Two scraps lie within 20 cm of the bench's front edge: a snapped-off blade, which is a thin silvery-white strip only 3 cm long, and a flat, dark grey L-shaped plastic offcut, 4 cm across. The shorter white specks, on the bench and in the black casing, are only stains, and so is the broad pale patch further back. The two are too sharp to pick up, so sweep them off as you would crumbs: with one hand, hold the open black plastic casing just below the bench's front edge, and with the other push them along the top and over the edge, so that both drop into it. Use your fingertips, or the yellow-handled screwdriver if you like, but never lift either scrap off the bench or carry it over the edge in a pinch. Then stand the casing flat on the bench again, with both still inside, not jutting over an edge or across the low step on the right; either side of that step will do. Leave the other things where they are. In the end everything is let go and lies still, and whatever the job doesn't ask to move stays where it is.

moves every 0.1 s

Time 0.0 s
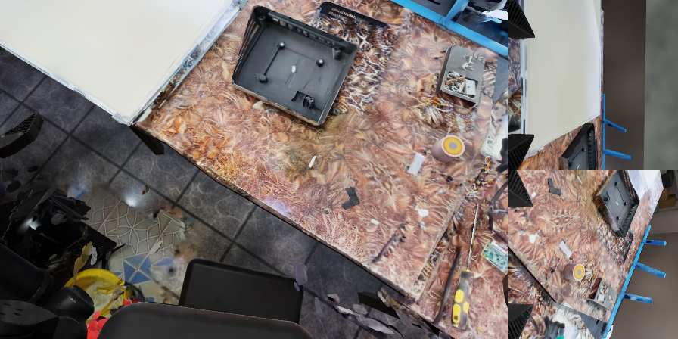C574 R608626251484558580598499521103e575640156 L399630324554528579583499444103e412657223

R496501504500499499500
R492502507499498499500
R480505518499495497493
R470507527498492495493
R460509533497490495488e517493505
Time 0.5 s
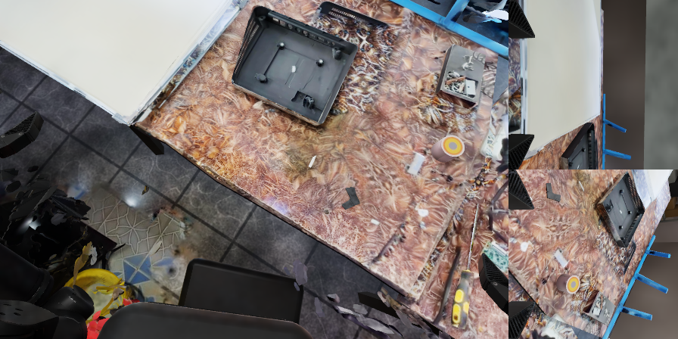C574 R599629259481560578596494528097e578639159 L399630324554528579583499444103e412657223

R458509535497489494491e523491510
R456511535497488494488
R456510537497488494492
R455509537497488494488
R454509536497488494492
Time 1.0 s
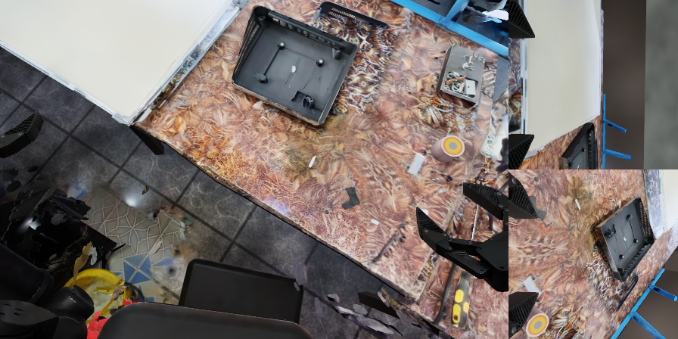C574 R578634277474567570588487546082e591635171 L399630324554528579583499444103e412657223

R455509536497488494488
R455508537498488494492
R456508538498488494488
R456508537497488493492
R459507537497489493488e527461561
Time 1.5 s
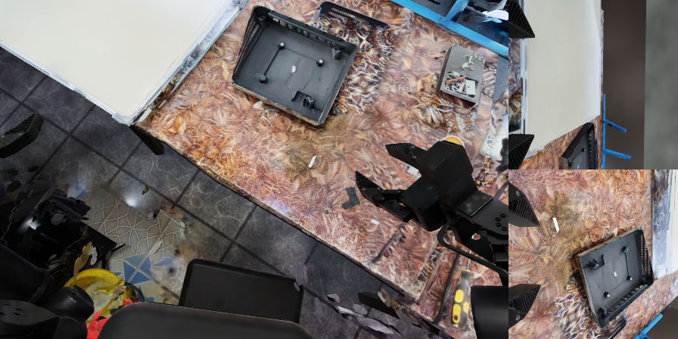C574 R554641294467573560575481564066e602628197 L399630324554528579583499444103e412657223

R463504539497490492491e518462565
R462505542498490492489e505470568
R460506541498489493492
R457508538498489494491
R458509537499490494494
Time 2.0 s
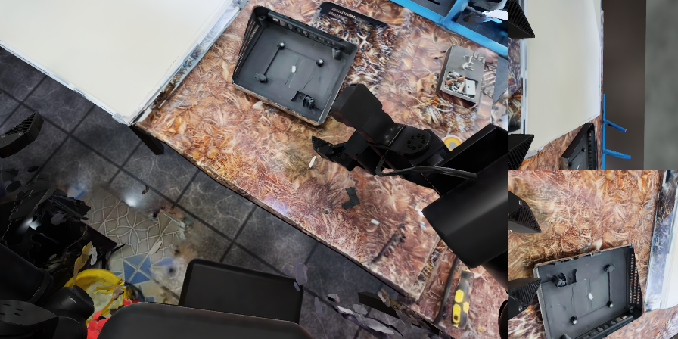C574 R534646314466579551560477577052e602616227 L399630324554528579583499444103e412657223

R457510536498490494491
R458511536497491494493
R464509532498492495492
R470508527499493496495e482478531
R482505518500495497500e489482520
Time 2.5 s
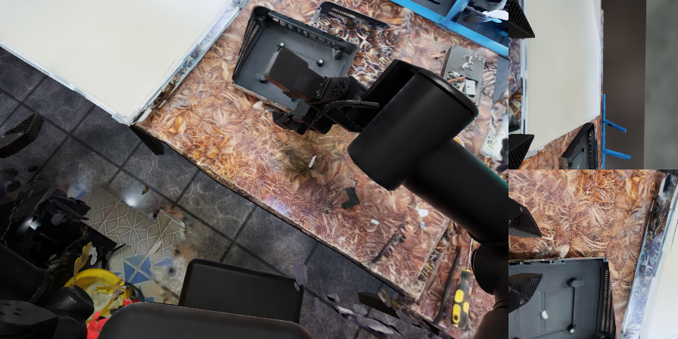C574 R516651328466584543546475585042e592608246 L399630324554528579583499444103e412657223

R491502512500497497500
R497500506
R498499502
hold
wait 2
R498505503
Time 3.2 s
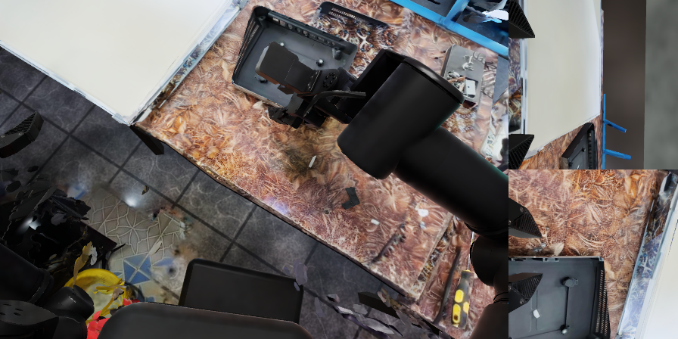C574 R514652331466584542544475586042e590605249 L399630324554528579583499444103e412657223

R497511505
R499518504500500500494
R501522503499500500494
R503524503499500500492
R504524504499500500494
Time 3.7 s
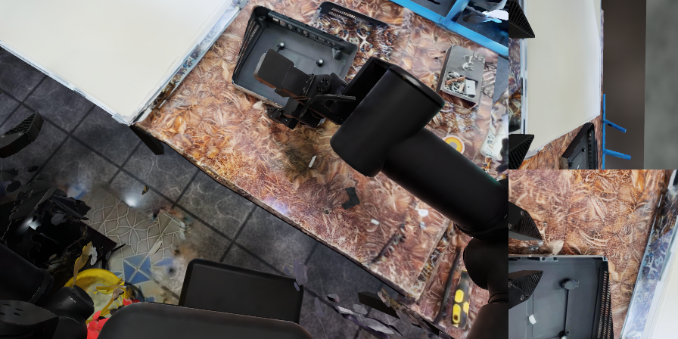C574 R513660333466584543544474586035e589608249 L399630324554528579583499444103e412657223

R504521502499500500494
R504517501
R503509500500501500467
R502505500500501500468
R501502499499500500479
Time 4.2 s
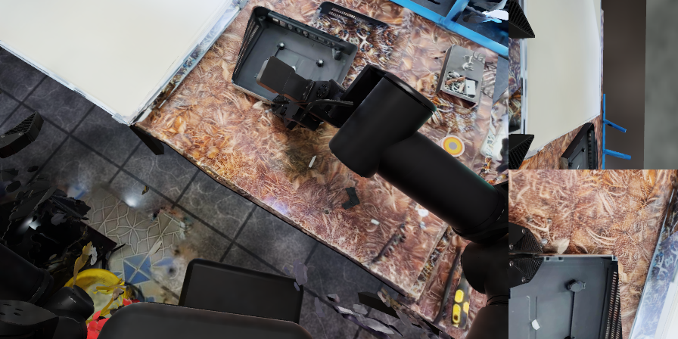C574 R514664334466584543544474586003e589610248 L399630324554528579583499444103e412657223

hold
R500502499
R500502498
R500502498
R500502498
R500502498
R500502498
R500502498
R500502498
R500502498
R500502498
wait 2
R500493499501500499497
R500485499502500499497
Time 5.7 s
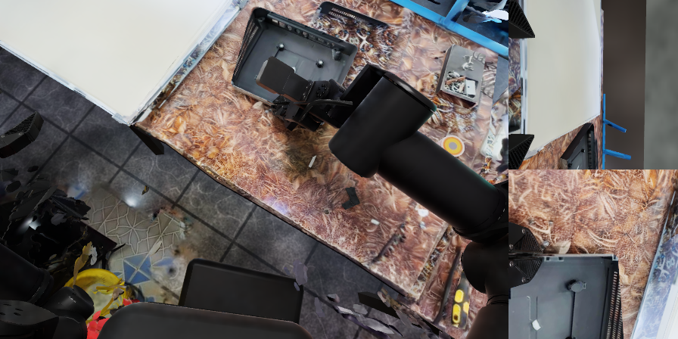C574 R514664333467585542544475586003e589609248 L399630324554528579583499444103e412657223

R500477498503500499497
R502471497504500499497
R502473499505500500497
R502478500504501500497
R502487502
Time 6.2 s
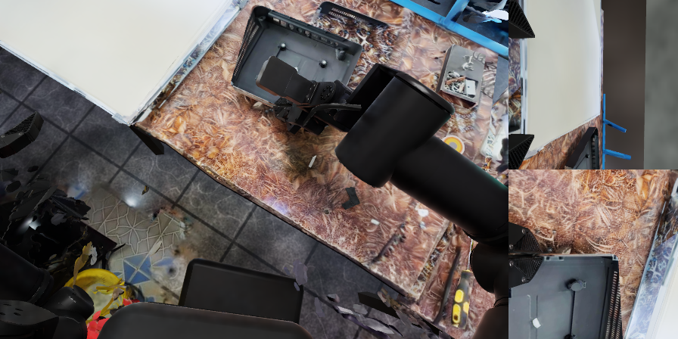C574 R515657329468585542544474586003e591607247 L399630324554528579583499444103e412657223

R500490505
R500492507503500500497
R500492507503500500497
R500492507503500500497
R501492507503500500497
R501493507503500500497
R501495504
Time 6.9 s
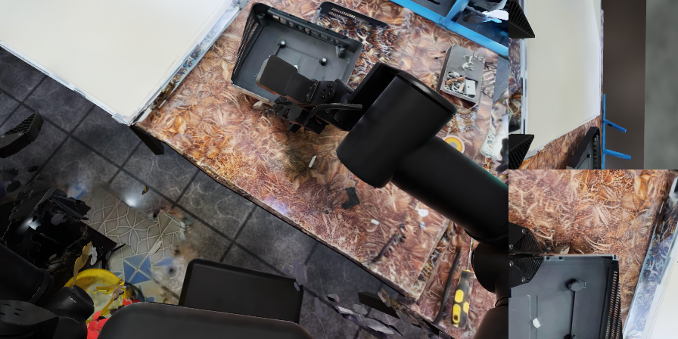C574 R515655329468584543543472586003e591607247 L399630324554528579583499444103e412657223

R500496504
R500496504
R500496504
R501496504
R501496504
R500496503
R500496503
R500496503
R500496503
R500496503
R500497502
R500499501
hold
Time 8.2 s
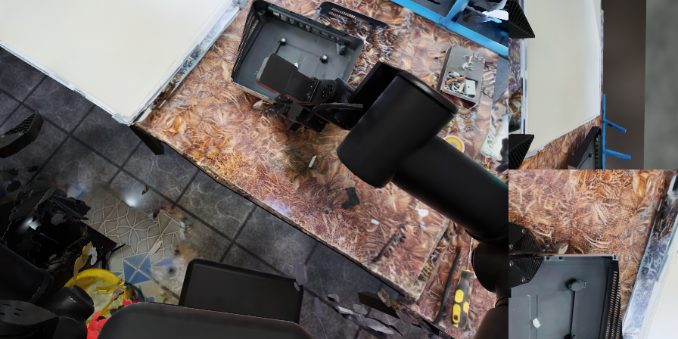C574 R515655330468584544543471586003e592606247 L399630324554528579583499444103e412656223

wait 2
R499500494500498501497 L502500500500502500500
R498500488500495501497 L505501500499503500500
R497503474500489500497 L510501500498507501495e479494492
R496504463500484499497 L514502500497511502495e471491491
R497503458500482499497 L517506499495514504490
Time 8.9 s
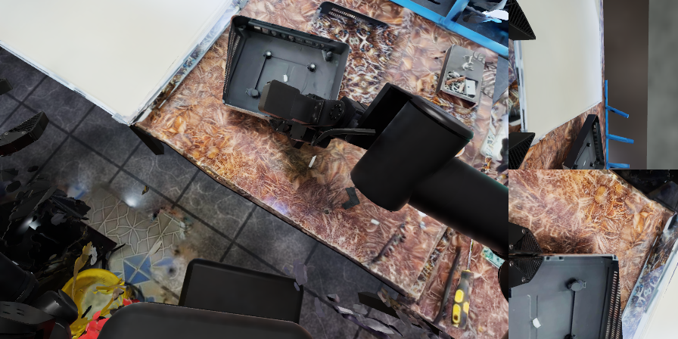C574 R513655318459583538527471592003e599604241 L404630324563531571576498434099e404654222

R498502458500481500497 L524505499495518503492
R496503457500481500497 L526503500495519503489e463481505
R495504456500482499497 L525503501495519503492e460477506
R491504454500482499497 L523506499494519505489
R489503454500481500497e510502480 L524505500494519504492
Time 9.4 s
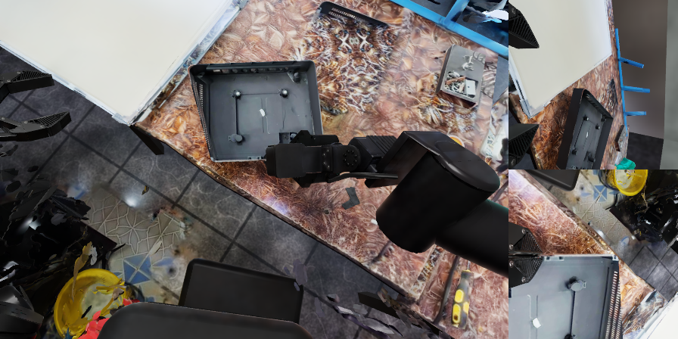C574 R509655296449583523494470595003e608600229 L417632324581540543549494413085e389645226

R489503459499481500497e507504484 L526502501495520503489
R489505463499482500497 L526502501495520503493e471471521
R488504465500482500497 L525502501495519503490e470467521
R488504464499481500497 L522505500494518505492
R486504464499481500497 L524504500495519504489
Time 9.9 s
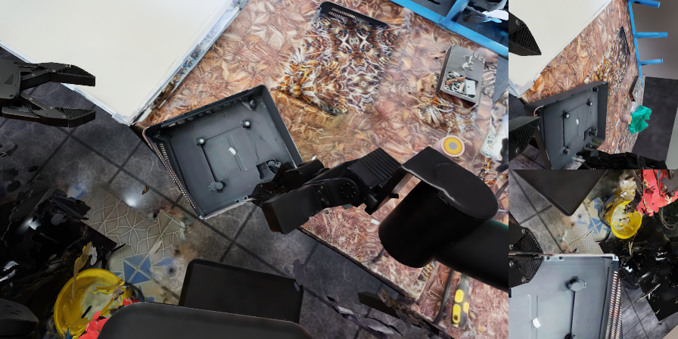C574 R503656277444583504461469587003e609601225 L431634323588546509516486402071e378632239

R485503466499482500497 L525501501496520503492
R483502464499481500497 L525501501496519503489e490466534
R482502464500481500497e493513506 L525500501496519503492e493465535
R482502463500481500497e492515508 L521503500495518505489
R481502462499481501497 L524500500496518504492
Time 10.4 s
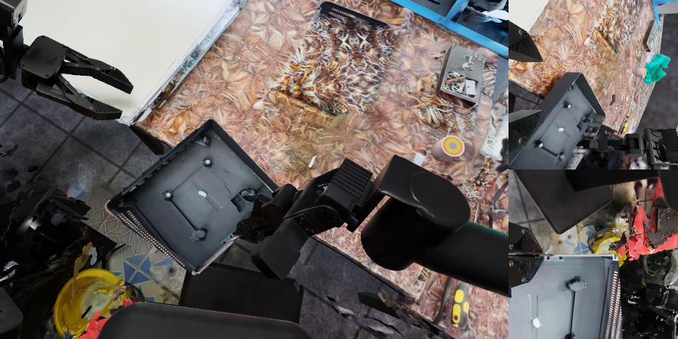C574 R495657259446583486434469569003e606604229 L444636322583550473483477404056e377619256

R482503463499481501497 L527499500497519503489
R483504464499481500497 L529499500496519502492e513467539
R487509473499486500497 L526500499496518503489
R491514482499491500497 L524500501498517504492
R496529490499496500497 L539503497503506504490
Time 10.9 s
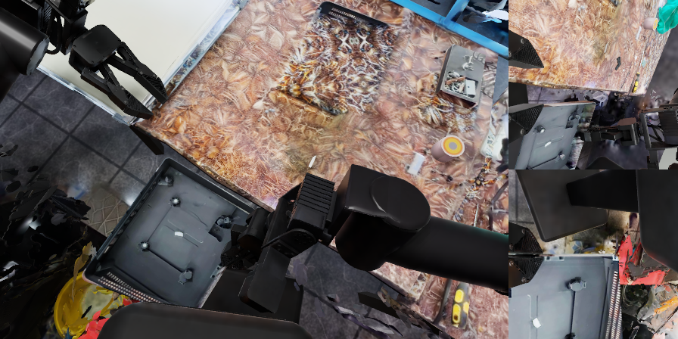C574 R489661247451583474420468550003e602609234 L459639320569550447457470415042e385608273

R498541493e494524491 L551506495509495504493
R501547495e494527488 L553510485510493503490
R500548494496500500497 L552514481509492503492e495503495
R501541497497500500497 L552514478508493502490
R502535499 L551515477508493502493
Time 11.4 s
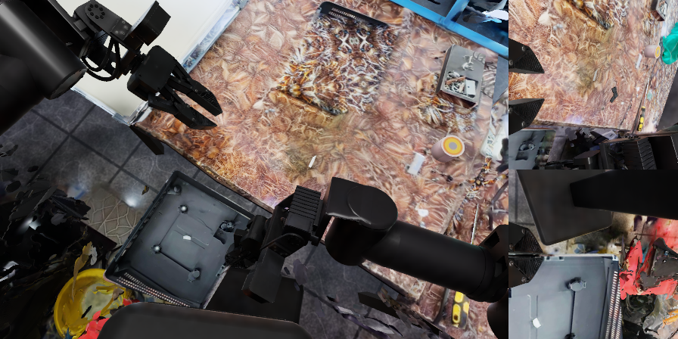C574 R489682247451583474419468549003e599618230 L486645315572562469473483405028e385608272

R506520507498506500497 L552516476508493502490
R510509513498510500497 L553515475508494502493
R511503514499509500497 L553514476508494502490
R509501511499508500497e505502489 L553513476507494502493
R505500505499504500497e502503492 L542509479505496501493e531527505
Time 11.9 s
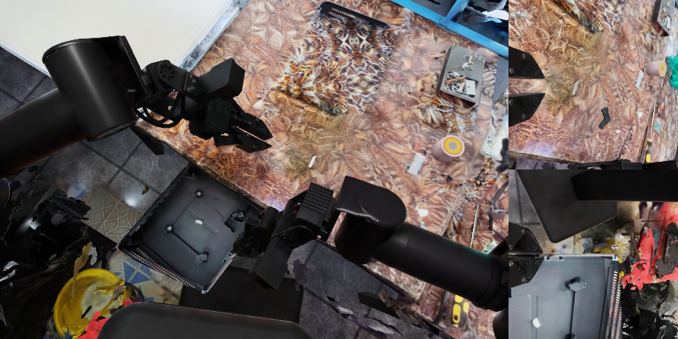C574 R493686254448583480426468560003e601619227 L511653307572569489488496401016e394615275

L532506483504498500500e527525502
R499501497 L521504489502498499500
R500501497 L513502492501499500500
R500501498 L505500497
R500501498 L503498497
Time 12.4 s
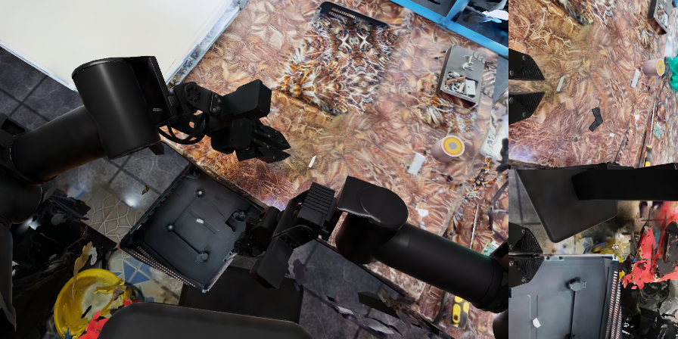C574 R493686254448583480426468560003e601619226 L519655303572569493491500400013e401622276

R500501498
R499500497
R499500497
R499500498
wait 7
L511503500
L522506499
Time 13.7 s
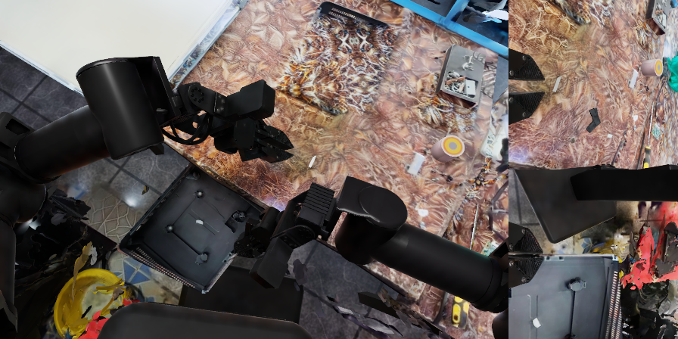C574 R493686253448583479426469560003e601619226 L522655303572569494491500400013e404623277

L538510497
L549513497
L546514495
L536514496
L522517498
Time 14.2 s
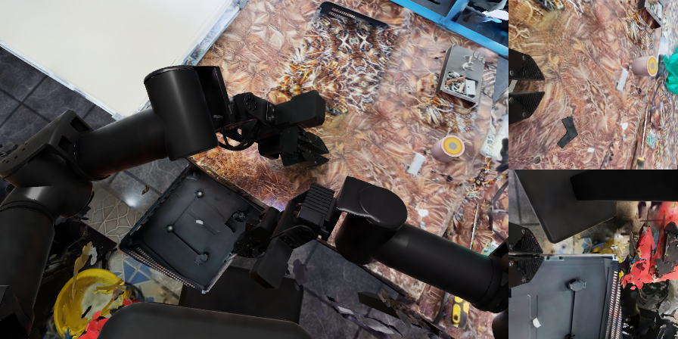C574 R493686253448583479426469560003e601619226 L541661302572569493491500400013e420627280

L512519498e511511494
L504521499e503511493
L501520497
L492513500
L483507502
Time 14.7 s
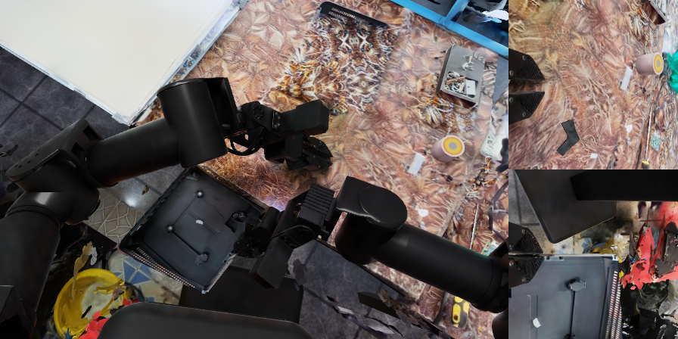C574 R493686253448583479426469560003e601619226 L543667302573568493490501400013e421630278

L476507503
L474507503
L473507503499496501500
L473507503499493501500
L472507502499487502500
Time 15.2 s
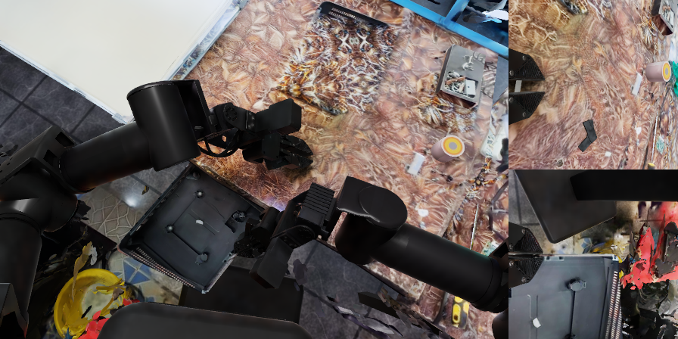C574 R493686253448583479426469560003e601619226 L532667304573568499498501400013e412631274

L471507501499483502500e487523473
L472507496499483501500e489527468
L473508493498483500500
L473507491498484500500
L474508489497484500500
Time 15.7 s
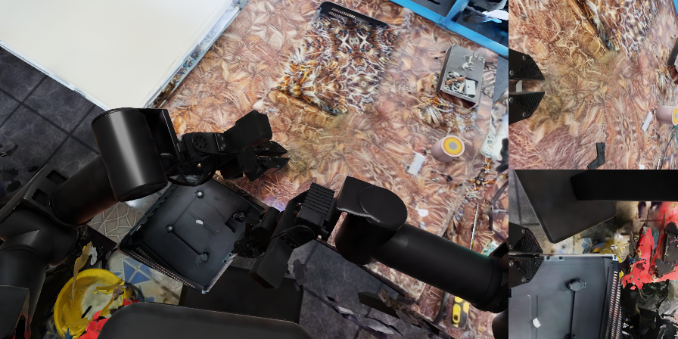C574 R493686253448583479426469560003e601619226 L518667304570568522529502404013e408643259

L477508488497487500500
L479507487497490500500
L477508486498493501500
L475508485498496501500e479500482
L474508485e469492488
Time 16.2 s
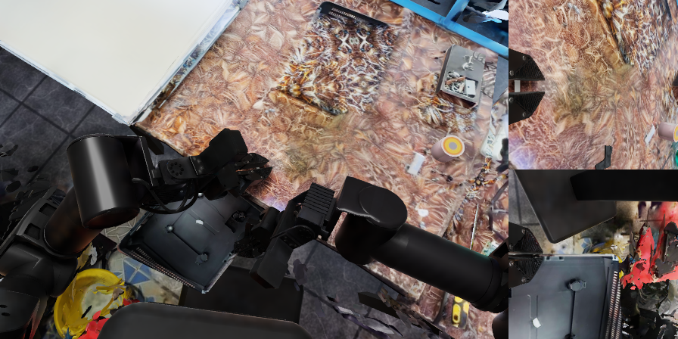C574 R493686253448583479426469560003e601619226 L508667299567567530541500409013e405648246

L470508490
L470508490
L471508488
L472508487e462480488
L472508487e460474489
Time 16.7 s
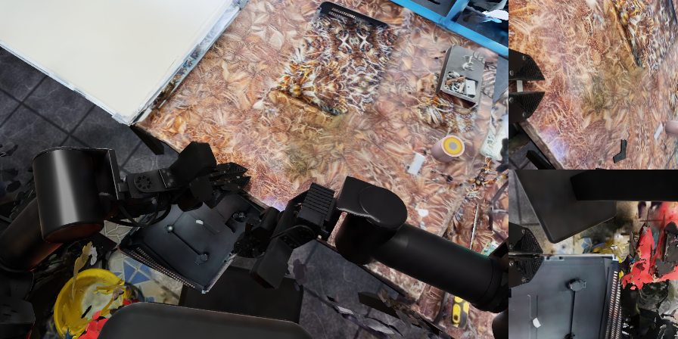C574 R493686253448583479426469560003e601619226 L497667294567567531542500409013e389642239

L470508489499500503500
L471508488
L472508487
L472508487e467468479
L476500490e476473487
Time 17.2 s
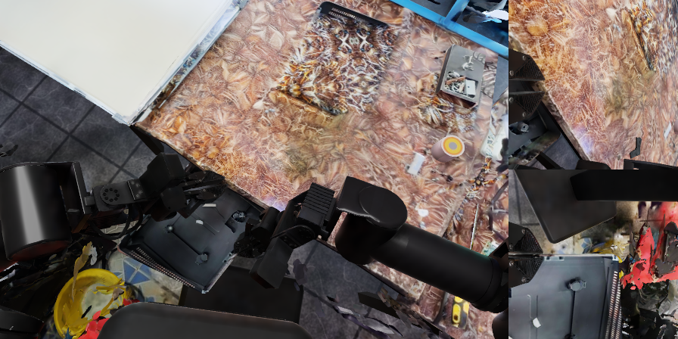C574 R493686253448583479426469560003e601619226 L485667290567568531542500409013e374630231

L482491493
L498483498
L511482498501499500500
L534482494502499498500
L550486489502499497500e544532537
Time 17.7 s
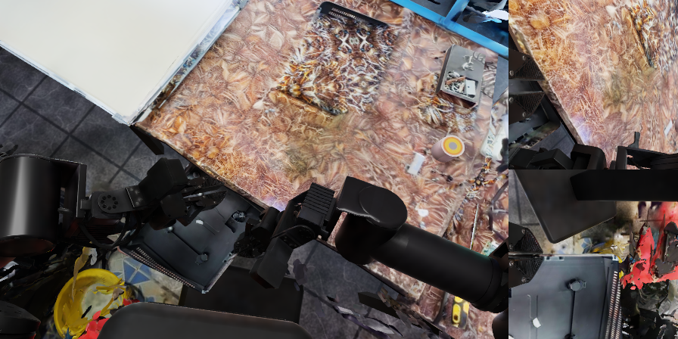C574 R493686253448583479426469560003e602619225 L489662284564570531544500410013e381636237

R508500496 L560485486502500495500e549527540
R515501491 L557490485502500497500
R529501482 L560490482501500497506
R539501476 L561490480500500497506e554513530
R546502473 L559491480500500497507e550506527
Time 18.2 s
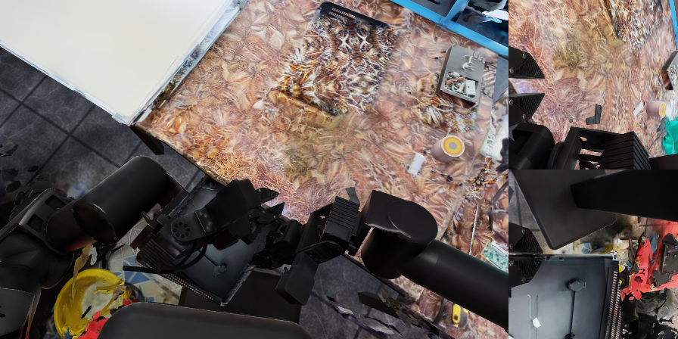C574 R506686246448583479426468560003e609613215 L517657277566566535547500412018e407647252

R547501472 L555494481502500498500
R547501471 L547494483
R547501472e513473456 L538495484e535500511
R540501476 L523497491e517495513
R532502481 L512499496
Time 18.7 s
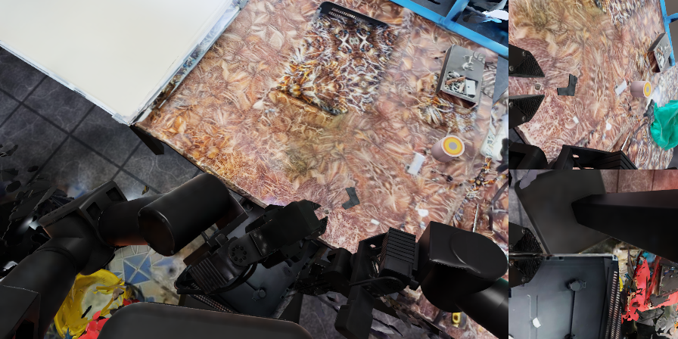C574 R527686233448583479426468560003e616600196 L535655271568564536547500412020e424648258

R521501488 L505500499
R513501493 L502501500
R505500497 Le496496505
R502500499 Le496496505
L499502501
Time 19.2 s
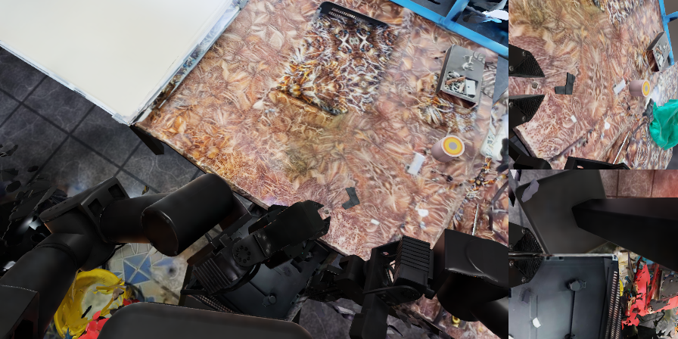C574 R532686230448583479426469560003e617597193 L536655271568564536547500412021e425647260

hold
hold
L508503504
L517505509
L533507516
L544508521
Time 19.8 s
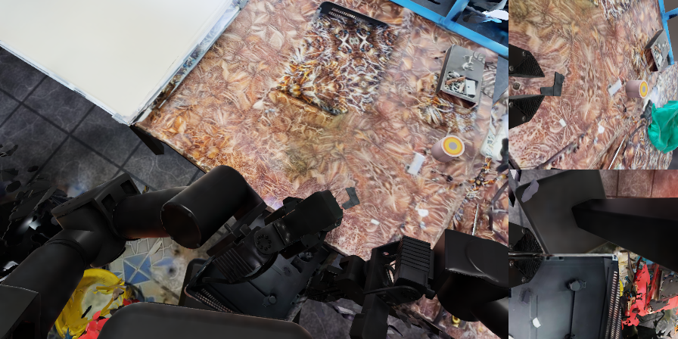C574 R532686230448583479426469560003e617597193 L545657276568564536547500412021e431646262

L549508523
L549508523e533483518
L538509518e523483517
L528510515
L517515509
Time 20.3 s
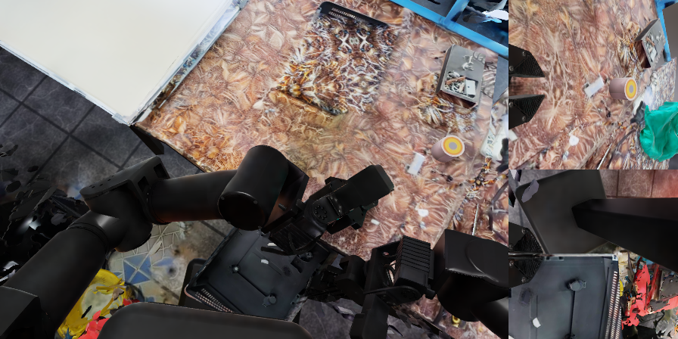C574 R532686230448583479426469560003e617597193 L564662286568564536547500412021e444640268

L510519504
L502519501e494497505
L498517499e492497506
L490510498
L484507495
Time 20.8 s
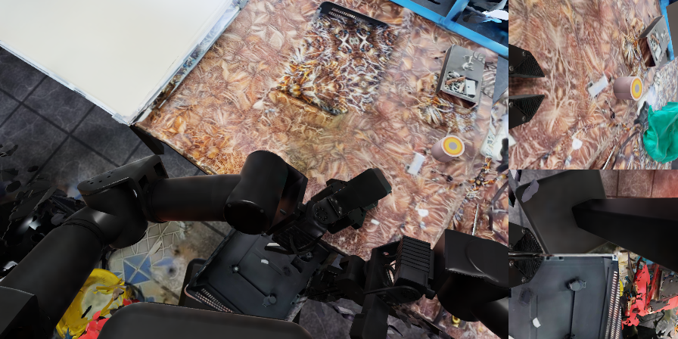C574 R532686230448583479426469560003e617597193 L565667286568563537547500412021e441640269

L479507490
L477507488
L475507487
L473507487
L473508486e474503497
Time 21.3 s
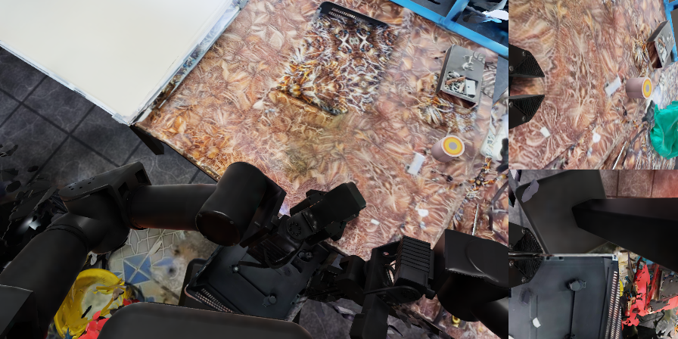C574 R532686230448583479426469560003e617597193 L554667280568563537547500412021e432642267

L473508486e474502496
L472508486
L472508485
L472508485
L472508484
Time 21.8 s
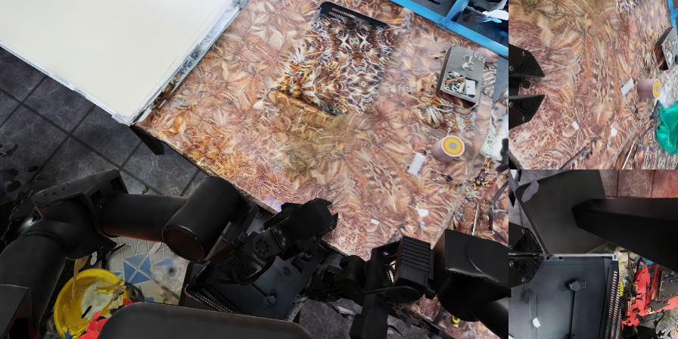C574 R532686230448583479426469560003e617597193 L542667274568563537547500412021e420643264

L473508485
L473508484
L472508484
L472508484e473502484
L472508485e473501483
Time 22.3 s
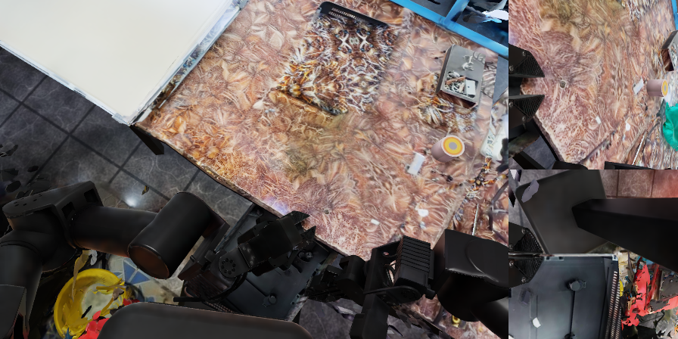C574 R532686230448583479426469560003e617597193 L530667267569563537547500412021e408643260

L472508485
L473505490
L475502494
L475488510500499500500
L472480522
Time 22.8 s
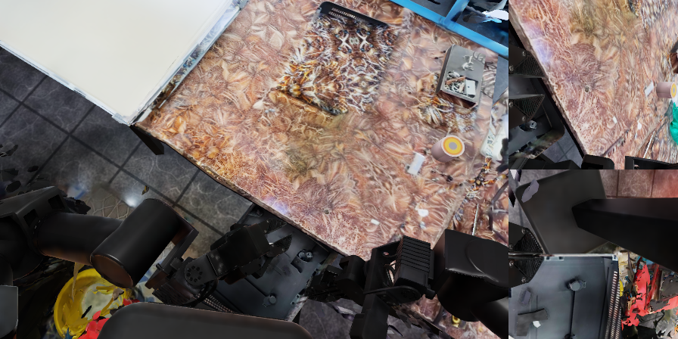C574 R532686230448583479426469560003e617597193 L518665265568564535547499412021e395637256

R494500496500498500497 L466478536501498500511
R489501493500495500497 L462480542501497501511
R482500490500493500497 L458482546502496502516
R479500489499492500497 L459482545502497502511
R481499490499493501497 L458482545502497502514e462451486
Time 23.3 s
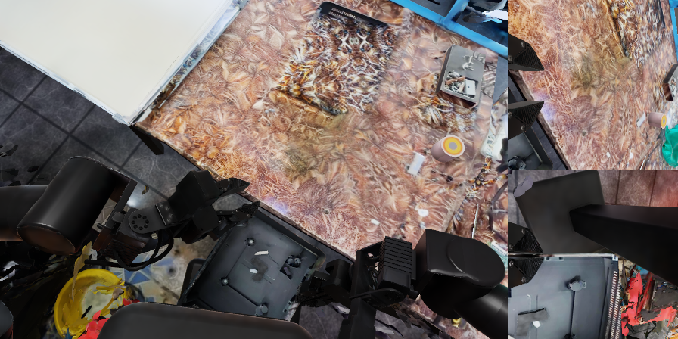C574 R526687227451583474421469553003e616600196 L500655283567565536549498413038e375615256

R486500493500495501497 L458482546502496502510e466450482
R494500496 L457484544501496502514
R497499498 L457485543501497502510
R499500499 L456484544501496502514
L456484545501496502510
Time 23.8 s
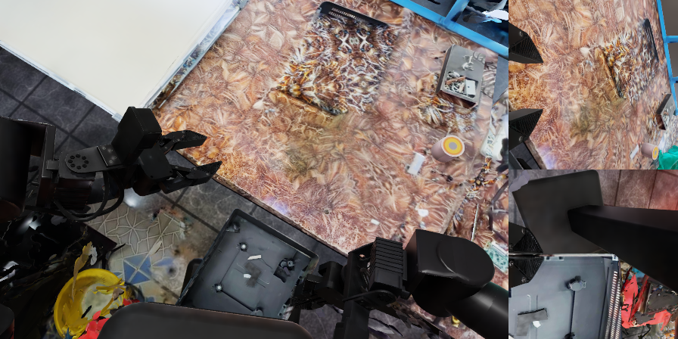C574 R524687226451583473419469550003e616602198 L480646302565565538552498415057e362590247

L458484542501497502513
L460484541501497502509
L470487531501497502509
L479490523501497501506
L488494513
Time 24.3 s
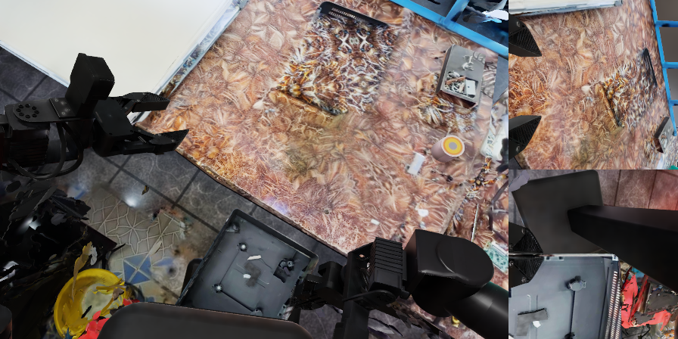C574 R523687225451583472419469550003e616602198 L466640316563567540555499416070e360578241

L491496510
L495498505
L497499503
L499499502
hold
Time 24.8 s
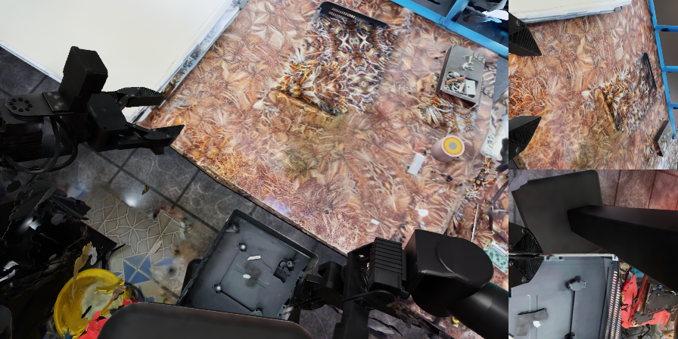C574 R523687225451583472419469550003e616602198 L464640318562567541555500417071e360577241

hold
hold
hold
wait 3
R499489501501500500497
R498478501502500499497
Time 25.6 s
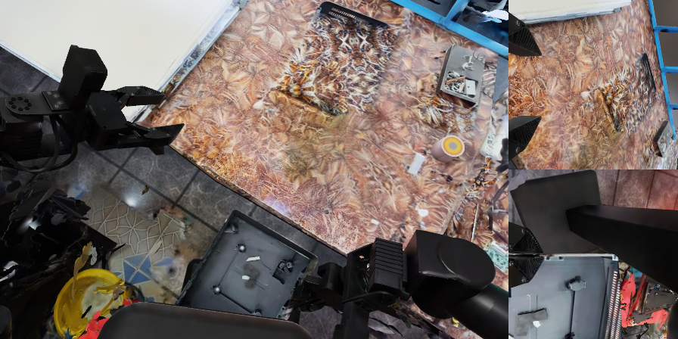C574 R523684225451583472419469550003e616601197 L464639318562566541555500417071e360578241

R498464504504500498497
R497455505505500497497
R498455507506500497497
R499459508506500498497
R506472519502502499497
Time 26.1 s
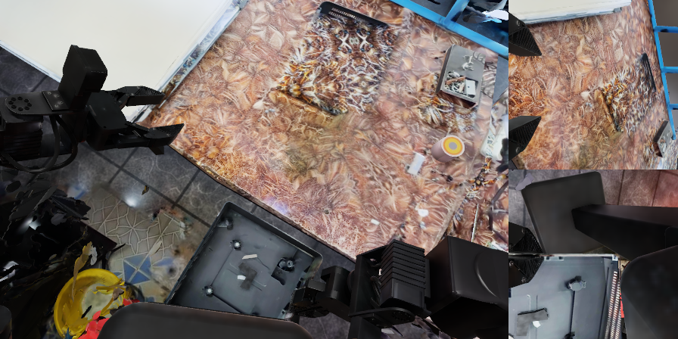C574 R521664226454586477418469549003e617593194 L464639318562566541555500417071e360578241

R512483530500503501497
R519490545498505502497
R524491553497507502497
R526494559499508501497
R526496558500507501497e495518520
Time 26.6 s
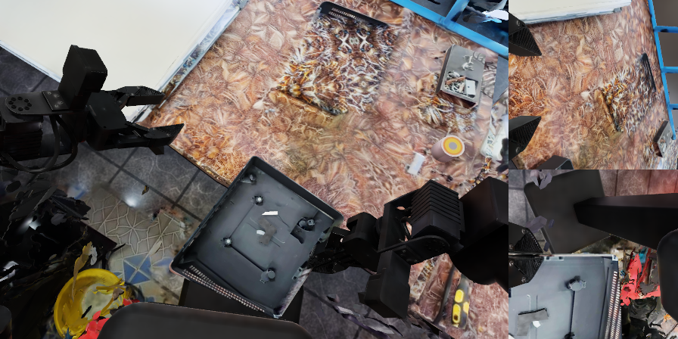C574 R531659249449583477424470558003e617596201 L464639318562566541555500417071e360578241

R525497557500507501497e494520521
R523499555500508501497
R524500555501507500497
R524498557502507500497
R524497557501508500497
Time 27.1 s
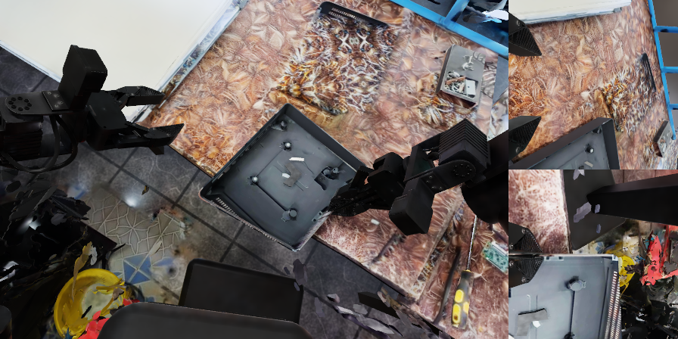C574 R543659276446583483432470567003e612604214 L464639318562566541555500417071e360578241

R525497557501508500497
R521498550501506500497e486512528
R517500542501506500497e487510525
R511506528501504501497
R509511517
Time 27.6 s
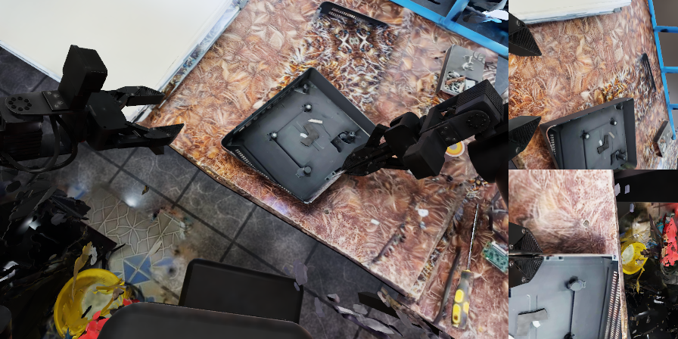C574 R551661295445582488438469572003e607609225 L464639318562566541555500417071e360578241

R506513510
R504514506
R502509503
R501504501
R501502500
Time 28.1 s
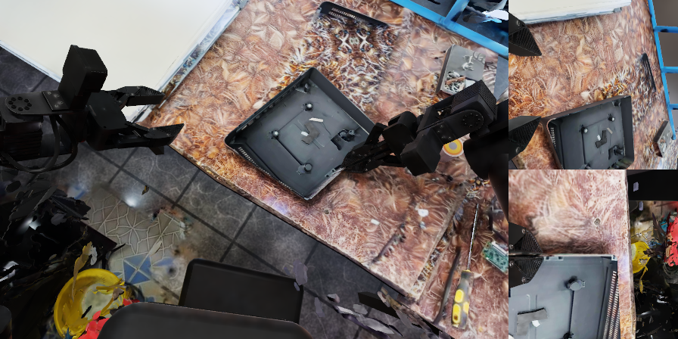C574 R551664297444582488438469572003e605611228 L464639318562566541555500417071e360578241

R501502500e502496500
R502502500
R503502500
R503502500
R503502500
R503502500
R503502500
R503502500
R503502500
R503502499
R502501499500500499524
